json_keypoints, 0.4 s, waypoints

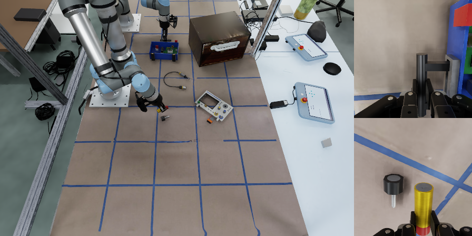R 357 -534 59, 30 15 -94, -44 90 0, 22. L 350 106 47, -1 -1 -100, -6 -100 1, 14. Camera 436 -1136 1006, 0 49 -87, 100 -1 0
{"right": {"points": [321.0, -552.3, 171.8, 366.4, -552.8, 58.8, 347.9, -515.4, 58.9]}, "left": {"points": [350.6, 107.1, 166.7, 348.9, 89.4, 46.9, 351.0, 123.1, 46.6]}}

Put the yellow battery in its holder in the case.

{"right": {"points": [319.3, -542.8, 193.8, 360.0, -533.8, 80.8, 351.1, -515.9, 80.8]}, "left": {"points": [350.5, 107.1, 166.7, 349.2, 96.3, 46.8, 350.5, 116.3, 46.6]}}
